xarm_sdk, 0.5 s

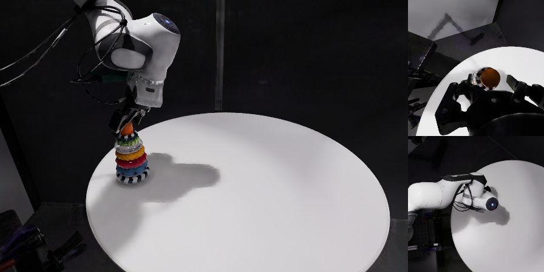R 507 194 167, -18 47 -87, 93 36 0, 88. Camera 184 -485 537, 60 64 -48, 72 -69 -1
arm.set_servo_cartesian([507.0, 194.0, 166.8, -179.9, -30.0, 111.1])
arm.set_gripper_position(845)

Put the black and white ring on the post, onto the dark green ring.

arm.set_servo_cartesian([505.9, 190.6, 166.2, -179.7, -30.0, 110.9])
arm.set_gripper_position(850)
